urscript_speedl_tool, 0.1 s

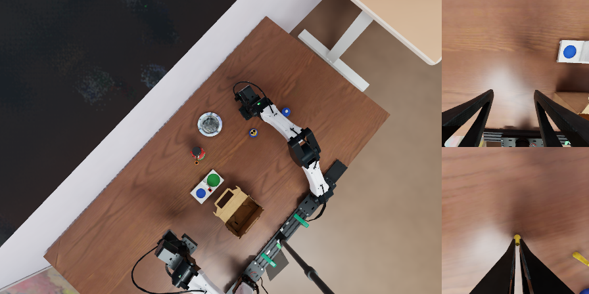R 114 1320 363, -17 96 22, 80 0 60, 8. L -170 1162 -236, -19 97 16, 67 1 74, 62. Camera 1345, -1 99 13, 100 1 0

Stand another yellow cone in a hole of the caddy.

speedl(in_tool([-0.107, -0.029, -0.155, 0.04, -0.36, -0.07]), a=5) # right
rq_move(246) # right
speedl(in_tool([0.000, 0.000, 0.000, 0.00, 0.00, 0.00]), a=5) # left
rq_move(92) # left
